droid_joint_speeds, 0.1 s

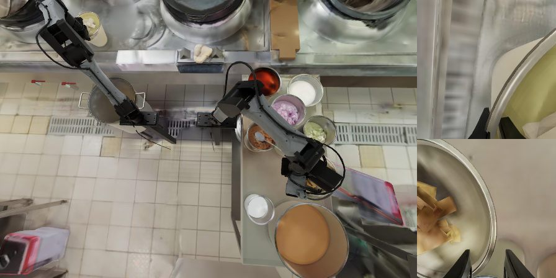R joints -130 103 91 -60 -4 58, -252 -528 171, -15 -27 -95, 10 95 -29, 27. L joints 35 128 117 -63 -1 -68, 412 500 121, 22 17 -96, 95 20 25, 7. Camera -263 -228 870, 19 7 -98, 4 -100 -6

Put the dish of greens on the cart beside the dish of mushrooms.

[0.00, 0.00, 0.00, 0.00, 0.00, 0.00, 0.72, 0.00, 0.10, 0.51, -0.42, 0.01, 0.00, 1.00]
